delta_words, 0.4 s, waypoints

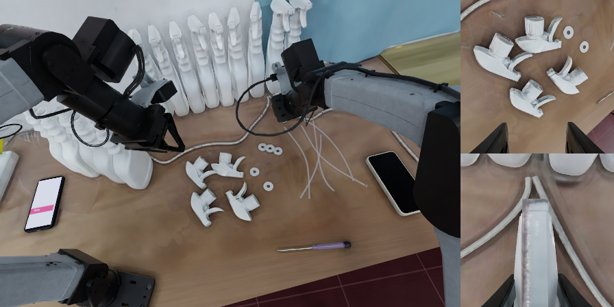R 101 507 442, -18 84 51, 94 0 33, 28. L -152 371 249, 42 91 5, 88 -39 -28, 43. Camera 552, -8 85 52, 100 9 0

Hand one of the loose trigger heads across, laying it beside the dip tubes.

R left 1 down 6 near 1 tipaway 0 close 13 L left 39 down 15 near 20 tipaway 21 cw 19 tipleft 16 open 1
